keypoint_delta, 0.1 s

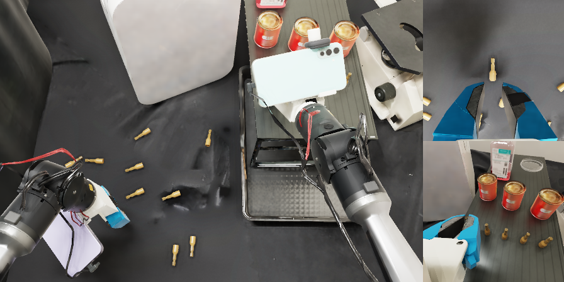R 136 669 437, -15 56 82, 99 1 17, 5. L -194 831 189, 5 99 11, -62 -6 78, 25. Camera 886, 1 92 40, 100 -2 0

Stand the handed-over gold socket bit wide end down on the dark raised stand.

R500506499506500501496500500 L503514507493501494499500487
